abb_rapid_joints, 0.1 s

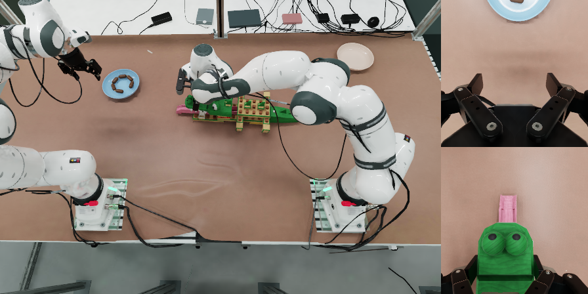R joints 52 46 3 -81 3 136 -34, 432 115 84, 2 20 -98, 100 -8 1, 75. L joints 6 -19 -2 -141 0 121 4, 431 553 267, 0 1 -100, -2 -100 -1, 88. Camera -268 -27 1087, 42 2 -91, 0 -100 -2
T_ROB_R: MoveAbsJ [52.5,45.9,2.5,-81.2,3.2,136.1,-33.6], vmax, fine, tool0;
T_ROB_R: g_MoveTo 75.1;
T_ROB_L: MoveAbsJ [6.2,-19.1,-1.9,-140.7,-0.4,121.0,4.3], vmax, fine, tool0;
T_ROB_L: g_MoveTo 88.0;

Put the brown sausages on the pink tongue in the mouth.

T_ROB_R: MoveAbsJ [45.5,34.4,8.8,-98.5,10.8,149.7,-42.6], vmax, fine, tool0;
T_ROB_R: g_MoveTo 34.6;
T_ROB_L: g_MoveTo 88.6;
